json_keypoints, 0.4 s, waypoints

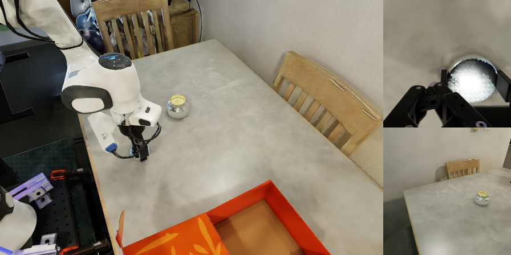R 375 100 12, 0 0 -100, -6 100 0, 62. Camera 310 -411 673, 30 59 -75, 89 -45 0
{"arm": {"points": [374.8, 100.2, 132.3, 377.5, 59.0, 12.3, 372.2, 141.2, 12.2]}}

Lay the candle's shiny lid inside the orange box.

{"arm": {"points": [374.5, 100.2, 145.1, 375.2, 79.4, 24.9, 372.6, 122.1, 25.2]}}
